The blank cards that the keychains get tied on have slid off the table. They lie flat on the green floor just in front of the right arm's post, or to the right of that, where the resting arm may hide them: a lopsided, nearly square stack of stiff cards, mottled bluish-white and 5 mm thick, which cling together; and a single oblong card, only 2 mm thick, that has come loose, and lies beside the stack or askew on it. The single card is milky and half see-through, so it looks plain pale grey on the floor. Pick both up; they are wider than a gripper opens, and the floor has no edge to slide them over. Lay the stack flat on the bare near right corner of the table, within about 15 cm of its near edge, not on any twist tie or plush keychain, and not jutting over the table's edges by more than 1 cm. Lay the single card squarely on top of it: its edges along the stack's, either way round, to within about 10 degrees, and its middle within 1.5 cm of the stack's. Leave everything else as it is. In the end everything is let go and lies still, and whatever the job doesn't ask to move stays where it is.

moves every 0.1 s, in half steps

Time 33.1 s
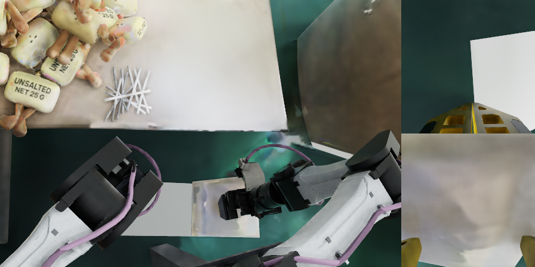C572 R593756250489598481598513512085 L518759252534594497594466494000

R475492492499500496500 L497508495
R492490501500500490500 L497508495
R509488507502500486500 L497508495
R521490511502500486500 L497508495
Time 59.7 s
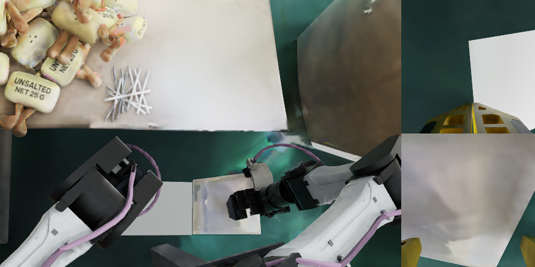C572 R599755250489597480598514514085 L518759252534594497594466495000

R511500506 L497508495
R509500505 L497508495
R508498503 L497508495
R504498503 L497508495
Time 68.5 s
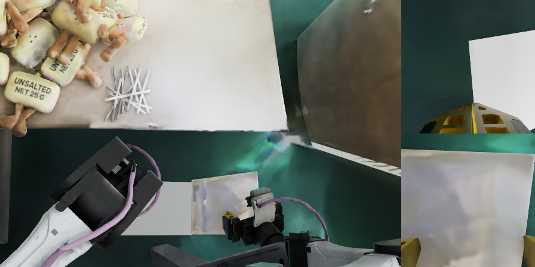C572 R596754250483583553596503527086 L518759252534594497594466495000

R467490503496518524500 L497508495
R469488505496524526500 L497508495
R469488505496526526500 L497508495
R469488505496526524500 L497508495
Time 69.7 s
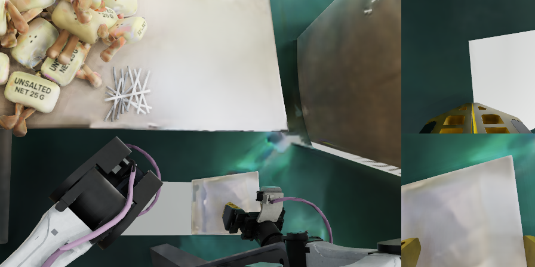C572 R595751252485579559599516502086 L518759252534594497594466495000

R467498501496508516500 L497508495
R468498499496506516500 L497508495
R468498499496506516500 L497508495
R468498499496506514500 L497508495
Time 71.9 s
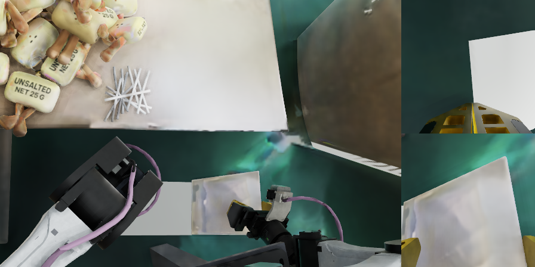C572 R596747253476577560595532497086 L518759252534594497594466495000

R450474494494502542500 L497508495
R450470494494502542500 L497508495
R448468494492500541500 L497508495
R448468494492498539500 L497508495
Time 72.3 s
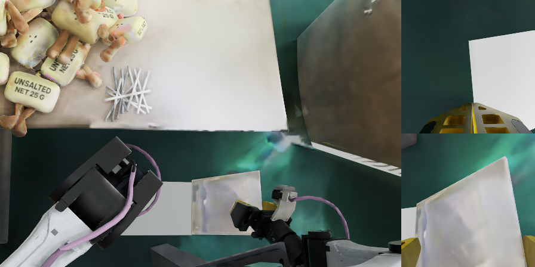C572 R596744253470574560591540496086 L518759252534594497594466495000

R451468492490498539500 L497508495
R457472493491496535500 L497508495
R464476495489496533500 L497508495
R464484495490496527500 L497508495
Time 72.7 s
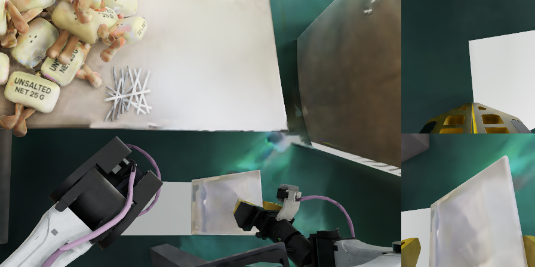C572 R594740253461571559587550497086 L518759252534594497594466495000

R467490493491496521500 L497508495
R485498492491496509500 L497508495
R527510494493498491500 L497508495
R531512495493498491500 L497508495
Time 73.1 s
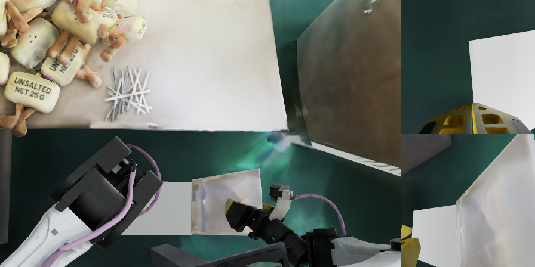C572 R587738253453567558580559497087 L518759252534594497594466495000

R531512495493498491500 L497508495
R531512495494500489500 L497508495
R531512495496500487500 L497508495
R533512497498500486500 L497508495
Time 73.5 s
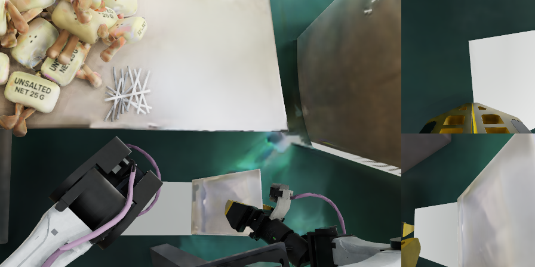C572 R587738253451567556579561496087 L518759252534594497594466495000

R531510499500500486500 L497508495
R530508501500500488500 L497508495
R530506503502500488500 L497508495
R528504504504500488500 L497508495
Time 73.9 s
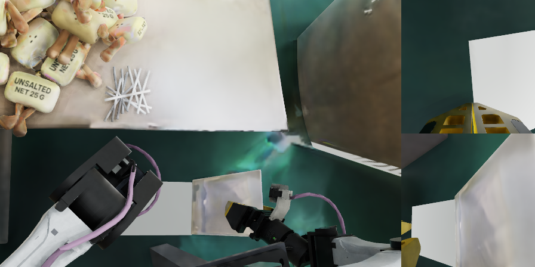C572 R587739252452569554580560495087 L518759252534594497594466495000

R521502505504502490500 L497508495
R517500505503502492500 L497508495
R514498504503500494500 L497508495
R514496504 L497508495
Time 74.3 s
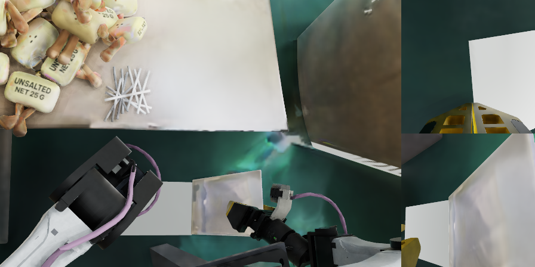C572 R589740252454570554582557495087 L518759252534594497594466495000

R510494504 L497508495
R508494503 L497508495
R506494503 L497508495
R506494503 L497508495
R506494503 L497508495
R508494503 L497508495
R508496503 L497508495
R506496501 L497508495
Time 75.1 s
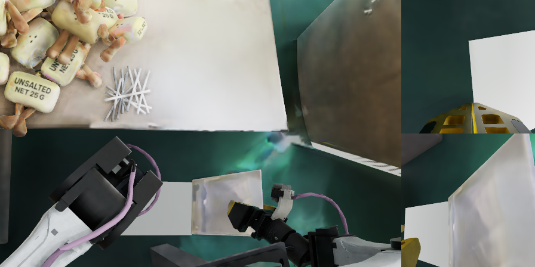C572 R589740252455570555582556496087 L518759252534594497594466495000

R504498501 L497508495
L497508495
L497508495
R498494498491494503500 L497508495
R496492497483488505500 L497508495
R489488490472482512500 L497508495
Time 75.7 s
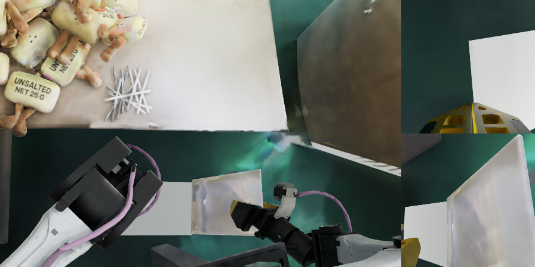C572 R591738253454572552583556497087 L518759252534594497594466495000

R479490481461478516500 L497508495
R470490473458478520500 L497508495
R464492470456478522500 L497508495
R466490470457478520500 L497508495
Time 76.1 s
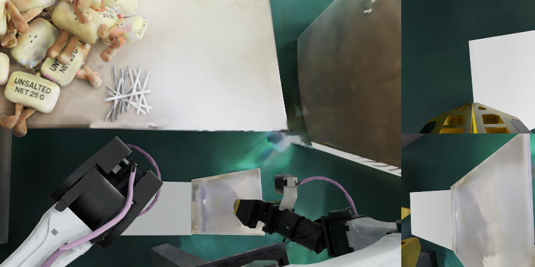C572 R591736253446576536581559498086 L518759252534594497594466495000

R464488470457478520500 L497508495
R464484470456478522495 L497508495
R464484470456478522495 L497508495
R464482468456478522500 L497508495
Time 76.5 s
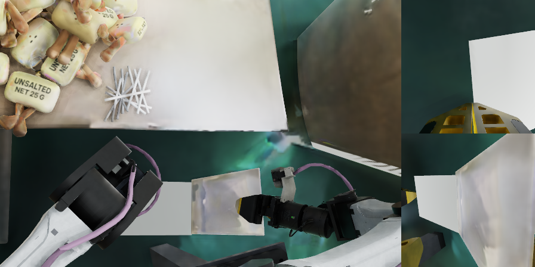C572 R590735252439577518578562497082 L518759252534594497594466495000

R464482468458478520500 L497508495
R472488473463480515500 L497508495
R479494479468480511500 L497508495
R479500481472484508500 L497508495
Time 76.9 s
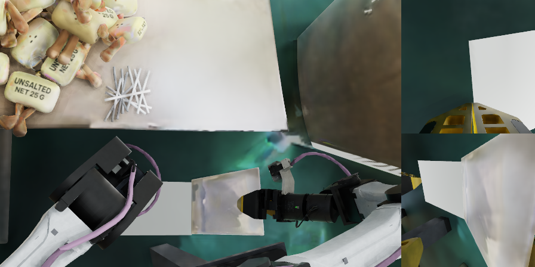C572 R590732253436577503577564497082 L518759252534594497594466495000

R475502478478490509500 L497508495
R468504473482494509500 L497508495
R466506472484496510500 L497508495
R467506475486498510500 L497508495
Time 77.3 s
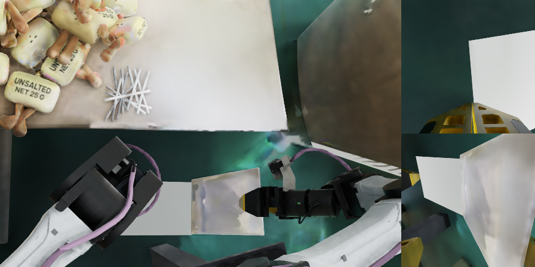C572 R591732253436577499577564498082 L518759252534594497594466495000

R469506475486498510500 L497508495
R469508477489498508500 L497508495
R469508479491498509500 L497508495
R474504486493498507500 L497508495
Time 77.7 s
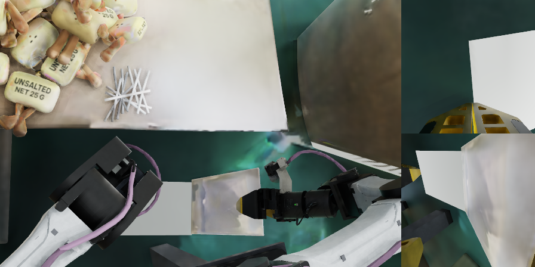C572 R589733251435576496576565495082 L518759252534594497594466495000

R481500491495498505500 L497508495
R494498499 L497508495
L497508495
R501500504 L497508495
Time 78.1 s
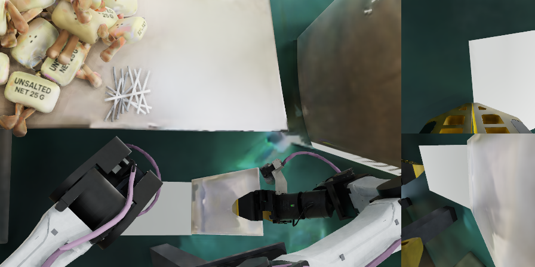C572 R587733249433574493574567494082 L518759252534594497594466495000

R504500503 L497508495
R504500503 L497508495
R504500503 L497508495
R504500503 L497508495
R504500503 L497508495
L497508495
R504500503 L497508495
R504500503 L497508495
R504500503502502498460 L497508495
R502500502502502500460 L497508495
R504500503502502498460 L497508495
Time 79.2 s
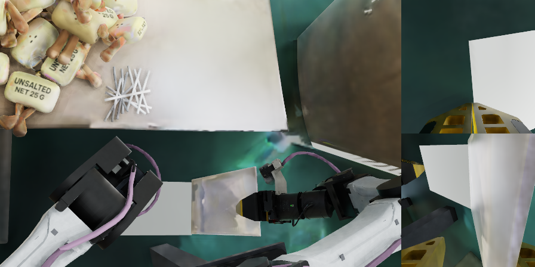C572 R586733249432573493574567494039 L518759252534594497594466495000

R504500503502500498460 L497508495
R504500503502500498466 L497508495
R506500503502500498487 L497508495
R504500503502502500495 L497508495
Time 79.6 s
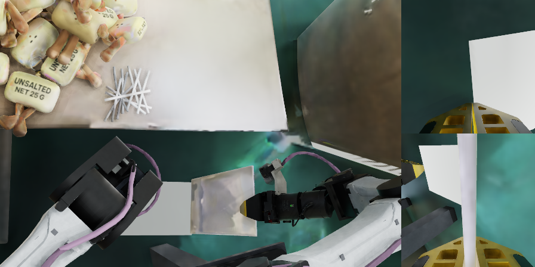C572 R586733249433574493574567494005 L518759252534594497594466495000

R504500503502502500495 L497508495
R504500503502500500495 L497508495
R504500503 L497508495
L497508495
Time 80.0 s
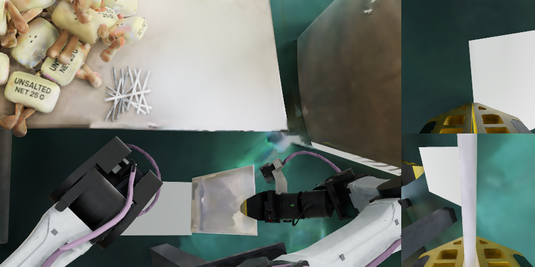C572 R587733250433574494574567495005 L518759252534594497594466495000

L497508495
L497508495
R494498497 L497508495
R496498497 L497508495
R496498497 L497508495
R496498497 L497508495
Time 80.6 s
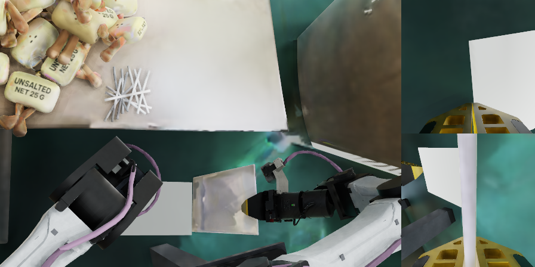C572 R587733250433574494574567495005 L518759252534594497594466495000

R496498499 L497508495
R496500499 L497508495
L497508495
L497508495
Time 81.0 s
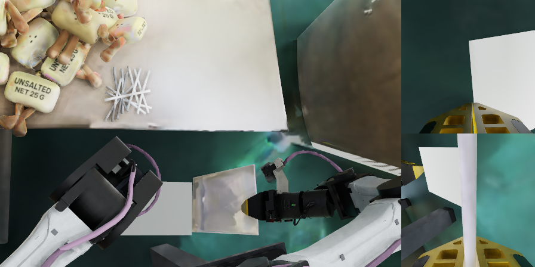C572 R587733250433574494574567495005 L518759252534594497594466495000

L497508495
R496500497 L497508495
R496500497 L497508495
R496468497 L497508495
R495436495 L497508495
R488386498501498492495 L497508495
R501354506505494481495 L497508495
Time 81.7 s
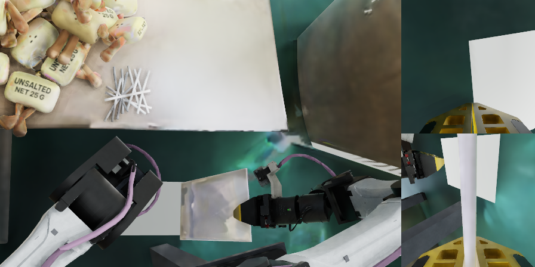C572 R578721246428568492569572493005 L518759252534594497594466495000

R522342517511492469495 L497508495
R533352523512490463495 L497508495
R535360524511492467495 L497508495
R528358516508494473495 L497508495
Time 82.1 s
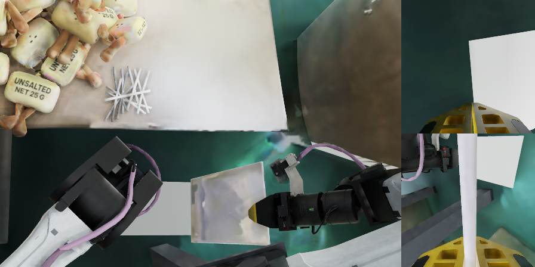C572 R578694248435576492576565499005 L518759252534594497594466495000

R522350512505496481495 L497508495
R513340506502496486495 L497508495
R506332503499496492495 L497508495
R500330502499496494495 L497508495
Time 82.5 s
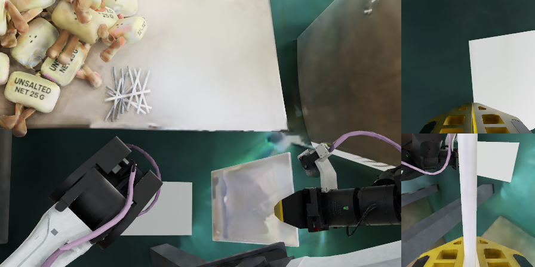C572 R580669249441581494581559502005 L518759252534594497594466495000

R489328506 L497508495
R480326511 L497508495
R468352552493498503495 L497508495
R467376594 L497508495
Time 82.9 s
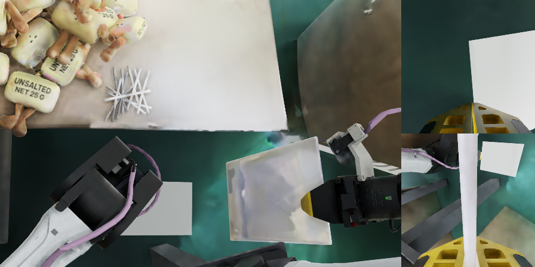C572 R578646254443581491581558505005 L518759252534594497594466495000

R455424633497504506495 L497508495
R447456650499510508495 L497508495
R436488652498514510495 L497508495
R434510654498516514495 L497508495
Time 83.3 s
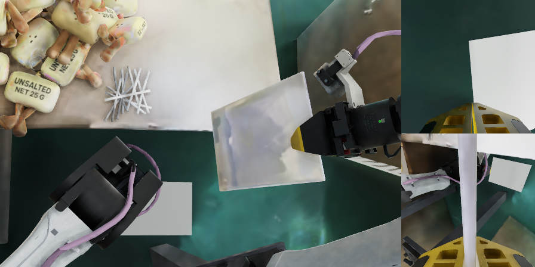C572 R569640276440579487579561507005 L518759252534594497594466495000

R437526656500516514495 L497508495
R444534663502518514495 L497508495
R463532638504516513495 L497508495
R477530610506516511495 L497508495
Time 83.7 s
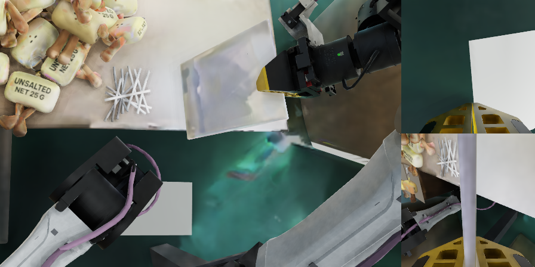C572 R560646297434573485574567504005 L518759252534594497594466495000

R492514566507514507495 L497508495
R500500540508512503495 L497508495
R504494527508508499495 L497508495
R504492525510506500495 L497508495
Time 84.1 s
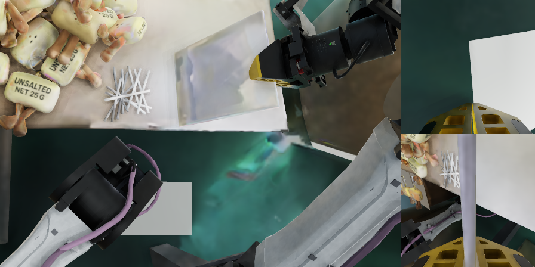C572 R559648301431571486572570500005 L518759252534594497594466495000

R506492525510506498495 L497508495
R506492525510504498495 L497508495
R507494523510504498495 L497508495
R507496519509502497495 L497508495
